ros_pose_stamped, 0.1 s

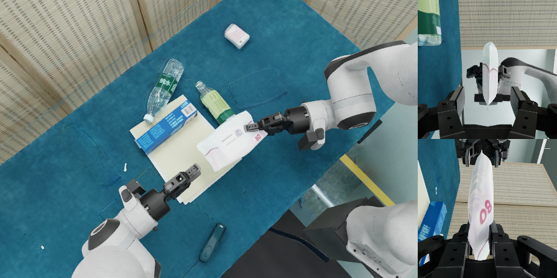R 435 -133 174, 47 88 0, 0 0 100, 15. L 440 61 172, 2 -100 0, 0 0 100, 50. Camera 277 148 1040, 23 -19 -95, -64 -77 0
right_pose: {position: {x: 0.4345, y: -0.1330, z: 0.1735}, orientation: {x: 0.171, y: 0.686, z: 0.686, w: 0.173}}
right_gripper: {position: 0.0149}
left_pose: {position: {x: 0.4398, y: 0.0606, z: 0.1719}, orientation: {x: 0.708, y: 0.008, z: 0.007, w: 0.706}}
left_gripper: {position: 0.0502}

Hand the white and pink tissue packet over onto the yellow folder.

right_pose: {position: {x: 0.4348, y: -0.1330, z: 0.1736}, orientation: {x: 0.171, y: 0.687, z: 0.685, w: 0.174}}
right_gripper: {position: 0.0000}
left_pose: {position: {x: 0.4409, y: 0.0565, z: 0.1722}, orientation: {x: 0.706, y: 0.006, z: 0.008, w: 0.708}}
left_gripper: {position: 0.0501}
